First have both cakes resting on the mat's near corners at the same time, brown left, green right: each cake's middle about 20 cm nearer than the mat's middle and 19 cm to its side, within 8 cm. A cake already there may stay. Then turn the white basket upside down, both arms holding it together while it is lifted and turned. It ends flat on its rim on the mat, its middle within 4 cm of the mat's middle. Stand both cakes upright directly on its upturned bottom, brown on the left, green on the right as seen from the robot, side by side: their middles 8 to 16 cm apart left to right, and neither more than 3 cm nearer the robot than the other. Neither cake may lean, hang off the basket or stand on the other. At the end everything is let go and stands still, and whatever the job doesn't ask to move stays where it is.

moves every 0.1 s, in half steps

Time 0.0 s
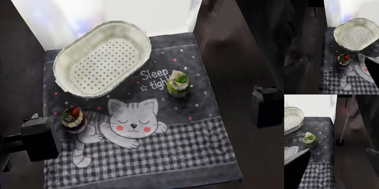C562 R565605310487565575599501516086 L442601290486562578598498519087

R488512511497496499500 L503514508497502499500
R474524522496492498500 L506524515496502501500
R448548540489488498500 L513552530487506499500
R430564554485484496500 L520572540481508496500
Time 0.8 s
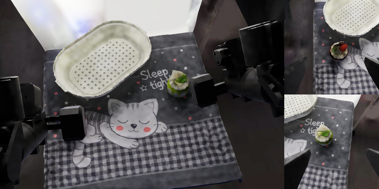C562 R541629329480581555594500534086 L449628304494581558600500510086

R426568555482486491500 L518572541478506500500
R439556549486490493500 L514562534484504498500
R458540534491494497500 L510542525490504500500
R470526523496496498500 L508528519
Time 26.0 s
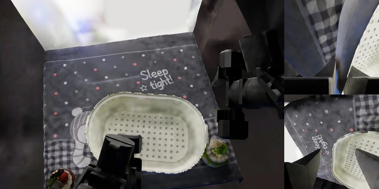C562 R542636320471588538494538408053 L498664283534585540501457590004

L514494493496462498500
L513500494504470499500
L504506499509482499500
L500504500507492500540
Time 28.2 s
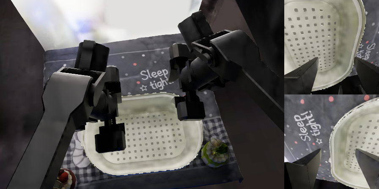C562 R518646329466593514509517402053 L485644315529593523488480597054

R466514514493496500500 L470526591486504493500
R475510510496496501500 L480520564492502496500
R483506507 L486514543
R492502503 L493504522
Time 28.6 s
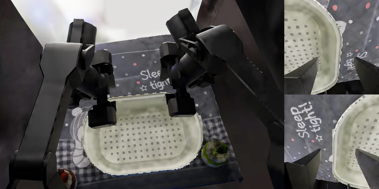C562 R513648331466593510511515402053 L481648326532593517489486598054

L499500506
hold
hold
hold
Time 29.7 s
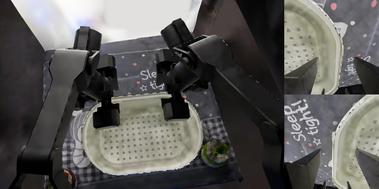C562 R510657332465593511511516402053 L483657328532593518489484598054

R482566505 L517560510
R488542503 L512540507
R495514503503500501460 L505516504503500501460
R498504501502502499460 L503504501502500499460
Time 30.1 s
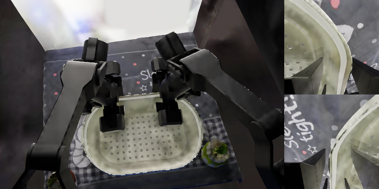C562 R508664332464593513510518402032 L485664329533592520489483598030

R500502500500500500463 L500500500500500500462
R499506498499500498477 L500500500500500500479
R499508498499500498478 L501502502500500500481
R499506498499498498478 L500504500500500500481
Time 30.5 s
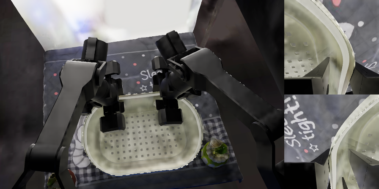C562 R508663332465593513509517402024 L486663329533592520488483598020

R499508498500498500478 L500502500501502502481
R499508498 L499504498
R502508499
R499508498
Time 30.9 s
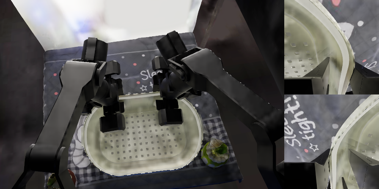C562 R509663332464592514509518402023 L486663329533592520489483598020

R499508498
R499506498
R499508498
R500508500
R499508498
R499508498
R499506498
R499508498
R500506500
R499508498
R499506498
R499496496 L499492498
R499484496 L499480496
R501456487 L501452487
R504436478502500499479 L501430480503500501490
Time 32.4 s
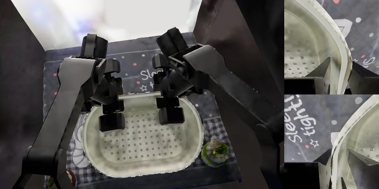C562 R509658330464592513510518402018 L486658327533592520489483598016

R506410469510500500482 L503406472510498500483
R505398465513500501485 L507396464513498501486
R505390465523500502488 L505384461524498503488
R504384466531498503490 L503382462531498503491
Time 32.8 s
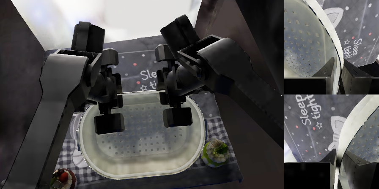C562 R509637324464590524510530405007 L486637321531590532489470595006

R499388484542498505493 L497388478542498505494
R492392498551498507500 L494392494549498505495
R487406513558498507500 L488404508558496507495
R486416519563498508500 L486414515562496506495
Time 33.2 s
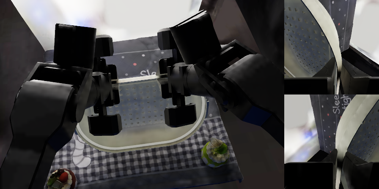C562 R508616325459574554509562422005 L485617321526574562490438578005

R485436525566498508496 L485432520566494508495
R484446526569498509496 L482444524569494509495
R483470528566496508496 L484466523568496507495
R485486527564496510496 L482482524566496508495
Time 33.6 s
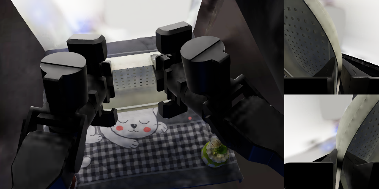C562 R505608330454539580506591459005 L482608326521540589494409542005

R485514525562498509496 L485510520562496509495
R486528522560498510496 L486526519560496510495
R491550518554498509496 L491548516554498509495
R494560516552498509496 L496558515552498509495
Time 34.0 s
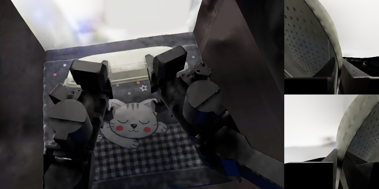C562 R502616335451502587500600498005 L479615331517503598500400503005

R497564509543500507496 L498562508543498507495
R498562504533500506496 L499556506535500505495
R502550482516500502514 L503548483516502502514
R507544464502500499505 L509542463502500499500
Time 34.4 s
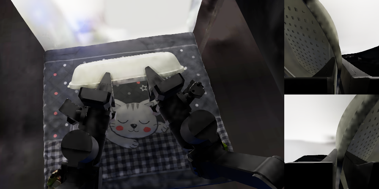C562 R502627333451484586497599516010 L479627329518485597503401484014

R507546457489500498511 L509544456489500498510
R506548459482500498500 L509548460483502497494
R505554461476500497515 L507548464477502494512
R505554465472500495510 L508552466471500493510
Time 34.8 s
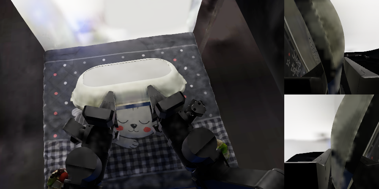C562 R504636325451497587500600504025 L481636321518497598501400497025

R504550471467500494529 L507548471466500492528
R503544476462500494523 L505542475464500493522
R502540482459498494535 L503536483461500493535
R501536487459498494521 L505536489461502493521
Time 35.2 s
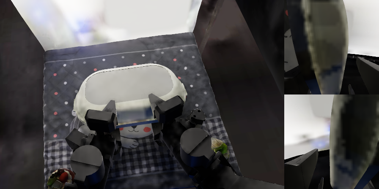C562 R505645320451522585504597477070 L482645316518522596497403523070

R500536493462500494524 L504534495463502491524
R498538497465500495510 L502538496466500492508
R499538498471498496506 L501536497469500494506
R499538496475498495500 L502536499474500494500
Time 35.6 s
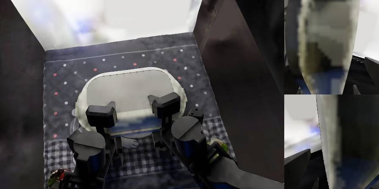C562 R505653319453542577508589456086 L482652315519542589493411544086

R501530497481500496500 L502526499482502495500
R498520497487500499500 L502518499488500496500
R500510500 L504508499493500497500
hold
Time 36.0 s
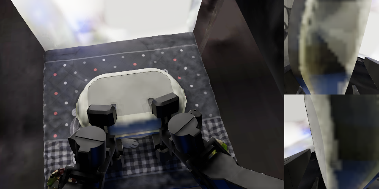C562 R505656318453548574508586449086 L482656314520549585491414551086

hold
L501496502
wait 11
R500498490 L505500489500502500500
R503498479500498500500 L509502477500504500500
R507498457500494500500 L516500460500506500500
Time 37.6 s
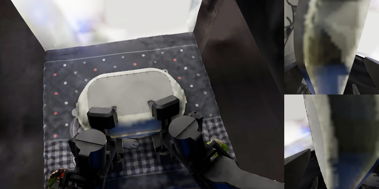C562 R505656315452548573509586449086 L483656311521549585492414551086

R510498443500492500500 L523498448500508500500
R516472438500492500500 L522476439498510501500
R520446443500494500500 L520450441498510501500
R534426460509486477500 L498428451501514523500
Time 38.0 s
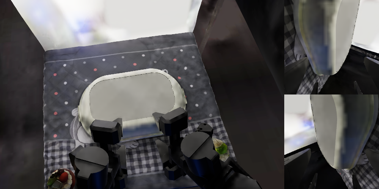C562 R509648304449549571513586451086 L487648301526549583497414552086

R544424473516476453500 L476422458501520545500
R565448475524462428500 L446448452498528572500
R579476471527454419500 L429478444497532584500
R582496468525446413500 L419498441492540592500
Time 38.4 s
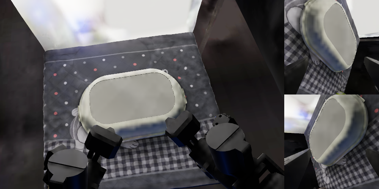C562 R522639299456561566564573475086 L476639291517561577547426548086

R578496469525442413500 L423500443488544590500
R579502466520438416500 L425504440485550588500
R579508463517434418500 L429510434481552583500
R581512462511438427500 L428512433479548572500
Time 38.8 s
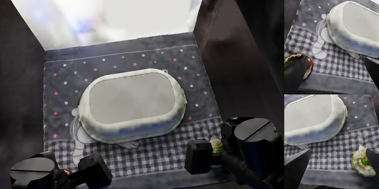C562 R538640292467575557595526519086 L461639278504576565592472527086

R582512461510444436500 L427512431478542563500
R566510470505462458500 L443510444482526541500
R549508476501478473500 L459508460488514525500
R525506488499492488500 L479504480495504511500
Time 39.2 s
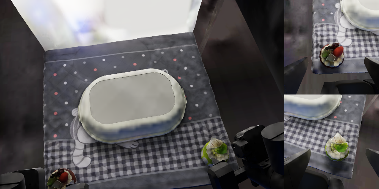C562 R550641287475582552590501543086 L451641268494582557599499512086

R508502494 L494502492
hold
hold
hold
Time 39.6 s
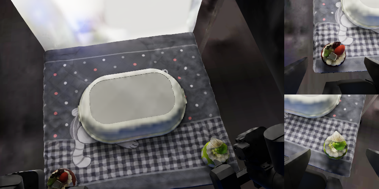C562 R550641286475582552590500543086 L451641268494582557599500511086

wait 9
R497518507 L498520508
R493536514 L497538514
R489570522 L497570524
R486588529 L497588531
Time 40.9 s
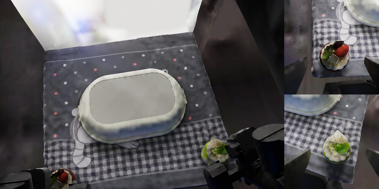C562 R549651289475582552590500543086 L450651271493582557599500511086

R488586525 L497584528
R490572521 L497568524
R495550513500500500495 L497550517500500500495
R497534509500500500495 L498534511500500500495
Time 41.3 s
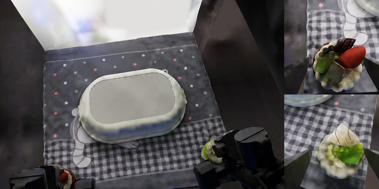C562 R547663293475582552590500543081 L450664275493582557599500512081

R498516504500500500495 L501516504500500500495
R499508503500500500495 L501506502500500500495
R500502500500500500495 L500500500500500500495
R502502499499500498495 L500500500500500500495
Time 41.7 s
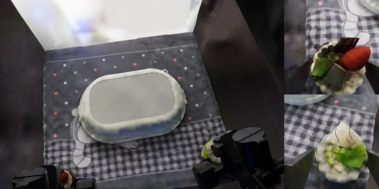C562 R547665293475582552590500543071 L450665275493582557599500511072

R500500500500500500495 L500500500500500500495
R500500500500500500495 L500498500500500500495
R500502500500500500495 L500500500500500500495
R500500500500500500495 L501498502500500500495
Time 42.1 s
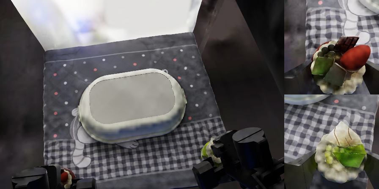C562 R547665293475582552590500543060 L450665275493582557599500511061

R500500500500500500495 L500500500500500500495
R500500500500500500495 L500502500500500500495
R500500500500500500495 L500500500500500500495
R500500500500500500495 L500498500500500500495
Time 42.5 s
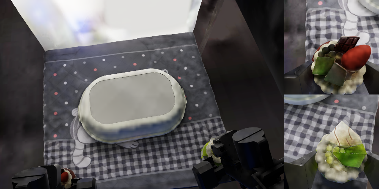C562 R547665293475582552590500543056 L450665275493582557599500512058

R500498500500500500495 L500500500500500500495
R500500500500500500495 L500500500500500500495
R500500500500500500507 L500500500500500500507
hold
R497478502 L501478502
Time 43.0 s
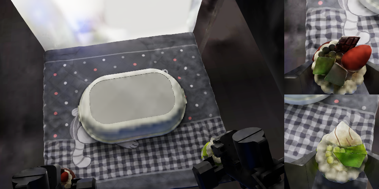C562 R547664293475582552590500543055 L450664275493582557599500512057

R496456505500498500500 L504452507500502500500
R482420517500486500500 L513416523500514500500
R474396525502476499500 L519396535501526502500
R449412549502466499500 L538412566501536502500
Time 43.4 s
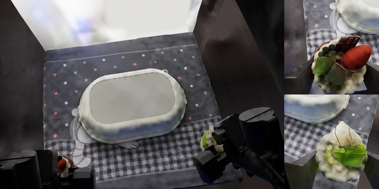C562 R542649298470582549585500553055 L453648281500582557600500500057

R429444570502462499500 L551444593501542502500
R415476584502460499500 L560474609501544502500
R411488587502458499500 L561488611501544502500
R411498587499458498500 L561496611500542500500
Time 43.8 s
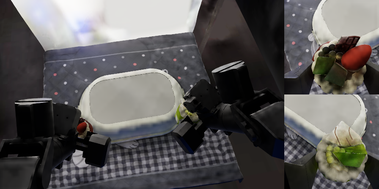C562 R526644314457582539567500574055 L464644303517582555596500471057

R414496587500462500500 L560494614500540500500
R421502580502468499500 L555498603501534502500
R429506570502474499500 L549502595501528502500
R447518553502484499500 L537516572500518500500
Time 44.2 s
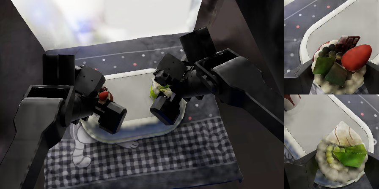C562 R511645329451582529550499587055 L474645322528582550587500450057

R462532540500490500500 L528528556500512500500
R477534523 L517534529
R489528512 L508530516
R495514503500500500514 L503516505500500500514
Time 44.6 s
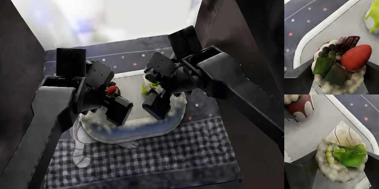C562 R506651334449582527548500588058 L477651328530582548585500447060

R501510502500500500508 L503506501500500500505
R501502502500500500526 L502502499500500500523
R500500500500500500520 L500500500500500500519
R500500500500500500514 L501500502500500500515
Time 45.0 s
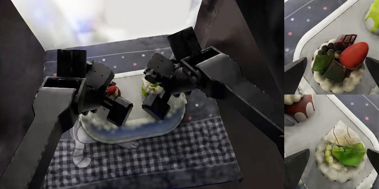C562 R506652334449582527547500588088 L477651328530582549585500447088

L500498500
hold
hold
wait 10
R511482495 L497484492
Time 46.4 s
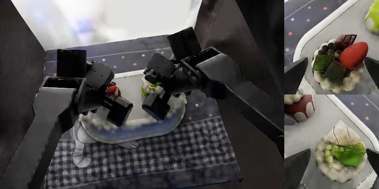C562 R506651333449582527547500588086 L477651328530582549585500447087

R518466490 L492464484
R533432480 L482432466
R544410475 L471410454
R547408473 L473408453
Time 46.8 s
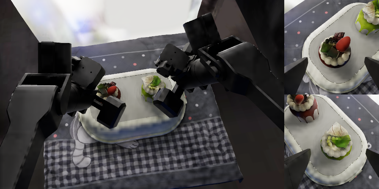C562 R513637330449582528548500588086 L473637321530582549585500448087

R541418475 L475420456
R528444481 L481446469
R520462487 L487462480
R509484496 L496484491
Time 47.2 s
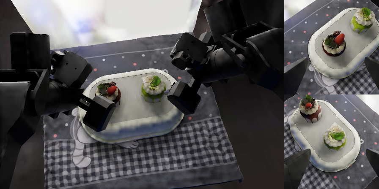C562 R519627327449582527548500588086 L470626316530582549585500448087

R504494499 L498494497
R500502500
hold
hold
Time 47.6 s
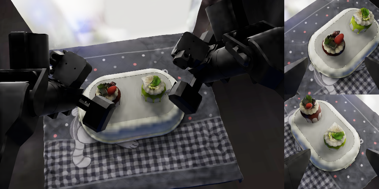C562 R519626327449582527548500588086 L470626316530582549585500448087

hold
hold
hold
hold
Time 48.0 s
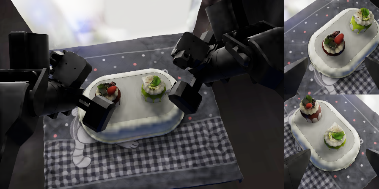C562 R519626327449582527548500588086 L470626316530582549585500448087

hold
hold
hold
hold
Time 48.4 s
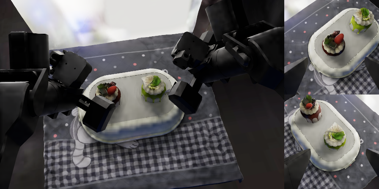C562 R519626327449582527547500588086 L470626316530582549585500448087

done
